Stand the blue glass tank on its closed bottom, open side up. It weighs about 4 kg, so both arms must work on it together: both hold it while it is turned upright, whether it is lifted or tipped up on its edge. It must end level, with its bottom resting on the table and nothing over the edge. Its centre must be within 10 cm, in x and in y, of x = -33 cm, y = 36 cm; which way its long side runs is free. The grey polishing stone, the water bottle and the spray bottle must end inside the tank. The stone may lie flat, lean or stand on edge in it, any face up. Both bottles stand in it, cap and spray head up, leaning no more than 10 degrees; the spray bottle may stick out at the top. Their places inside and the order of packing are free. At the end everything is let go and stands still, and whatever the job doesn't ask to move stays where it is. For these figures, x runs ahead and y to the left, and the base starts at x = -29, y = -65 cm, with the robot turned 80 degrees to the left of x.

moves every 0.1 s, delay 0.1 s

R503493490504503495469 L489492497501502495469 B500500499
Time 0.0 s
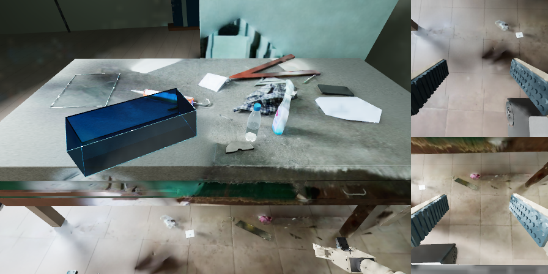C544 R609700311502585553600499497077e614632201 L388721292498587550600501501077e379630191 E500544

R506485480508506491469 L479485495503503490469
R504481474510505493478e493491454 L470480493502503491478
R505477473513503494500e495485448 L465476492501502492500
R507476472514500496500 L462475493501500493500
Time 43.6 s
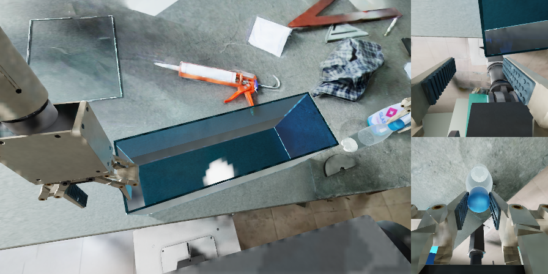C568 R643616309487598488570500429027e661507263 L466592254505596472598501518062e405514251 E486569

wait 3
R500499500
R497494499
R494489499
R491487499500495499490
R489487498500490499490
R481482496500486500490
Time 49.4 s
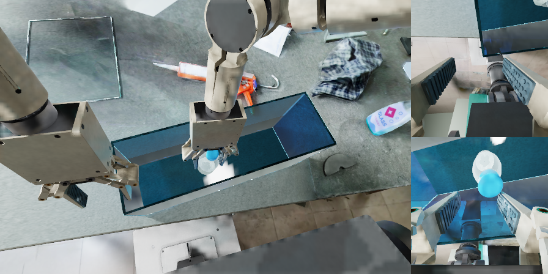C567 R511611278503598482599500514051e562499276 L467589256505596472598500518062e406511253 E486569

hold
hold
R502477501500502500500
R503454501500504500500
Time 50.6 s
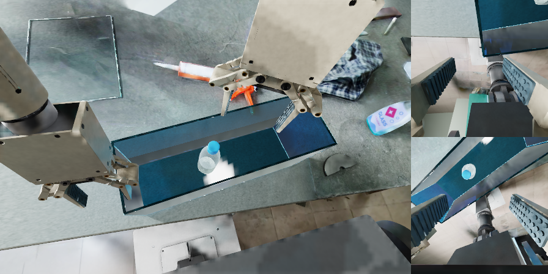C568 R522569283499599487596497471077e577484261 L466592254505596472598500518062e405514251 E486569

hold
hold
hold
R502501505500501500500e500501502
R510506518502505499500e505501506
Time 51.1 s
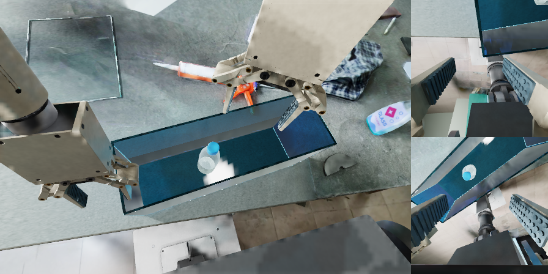C568 R522569283499599487596497471077e579483262 L466592254505596472598500518062e405514251 E486569

R522513535505510499500e512500511
R534520548507513498500e519500515
R547526557507516497500e524502519
R561532560508519497500e530503521
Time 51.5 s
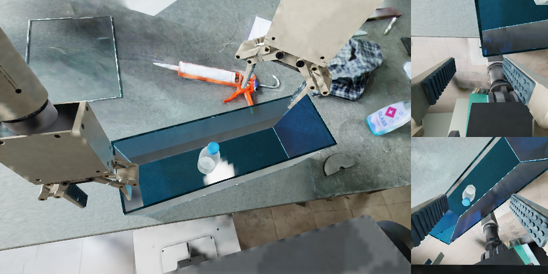C568 R536578304500600498588499453077e587484268 L466592254505596472598500518062e405514251 E486569

R575538559508520496500e535505522
R585544552507519495500e538508523
R593550540506518495500e542511523
R596554525504517495500e544514520
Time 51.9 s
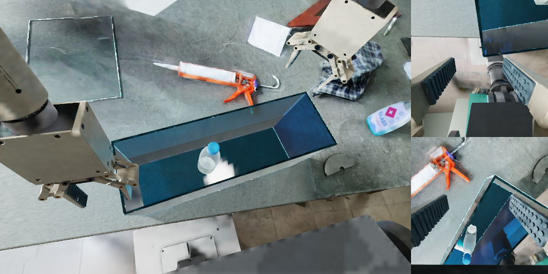C568 R573598328508599510570501429077e603488277 L466592254505596472598501518062e405514251 E486569

R594558509503516496500e545517518
R587560491501514498500e546519514
R577559475499512500500e546522511
R564557463498511502500e544523507
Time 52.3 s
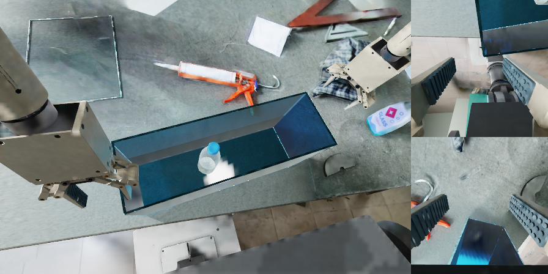C568 R612624327514598510554501416077e623496284 L466592254505596472598501518062e405514251 E486569

R549552453496510503500e540523504
R534546448496509505500e537523501
R520539448496508507500e533521498
R511530451496507507500e528518496
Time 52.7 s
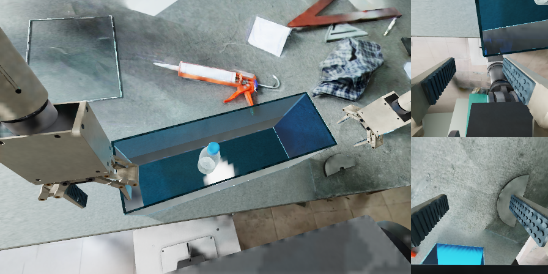C568 R628644306507600504542500409077e639505285 L466592254505596472598501518062e405514251 E486569

R504522459497506506500e522515496
R500515470498504505500e515511497
R500508482498502503500e508506498
R501502493e503502499
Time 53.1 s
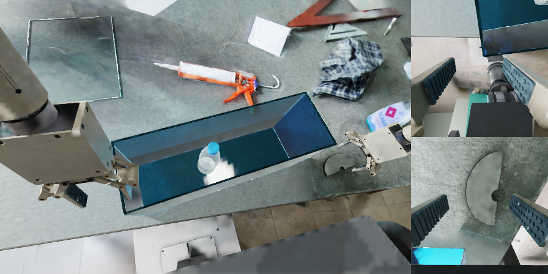C567 R631649293500600500536500407077e648507284 L467589256505596472598501517062e406511253 E486569

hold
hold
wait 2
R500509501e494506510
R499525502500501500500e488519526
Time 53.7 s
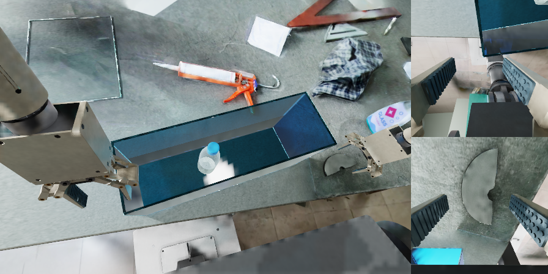C567 R631650293499600500535500406077e648509286 L467589256504596472598501517062e406511253 E486569

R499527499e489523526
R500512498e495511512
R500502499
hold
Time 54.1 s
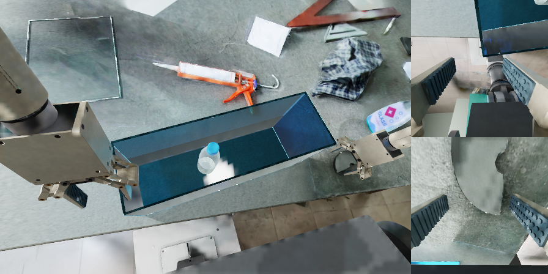C567 R630657293500600500535500406077e645514292 L467589256505596472598501518062e406511253 E486569

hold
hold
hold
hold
